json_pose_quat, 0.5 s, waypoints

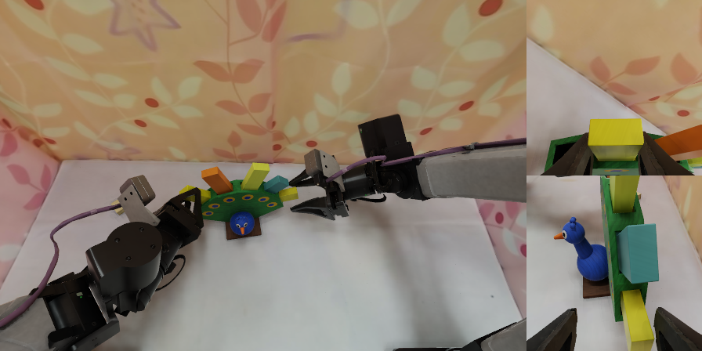R 291 -66 100, -2 91 -41, 100 2 0, 50. L 270 132 135, 91 -24 -35, 9 -70 71, 28. Camera 53 3 574, 52 -1 -86, -1 -100 0
{"right": {"position": [0.291, -0.066, 0.100], "rotation": [0.386, -0.589, -0.600, -0.380], "gripper": 0.050}, "left": {"position": [0.270, 0.132, 0.135], "rotation": [0.303, 0.784, 0.242, 0.485], "gripper": 0.028}}

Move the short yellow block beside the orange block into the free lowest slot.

{"right": {"rotation": [0.385, -0.589, -0.601, -0.380]}, "left": {"position": [0.268, 0.146, 0.149], "rotation": [0.304, 0.784, 0.237, 0.486], "gripper": 0.000}}
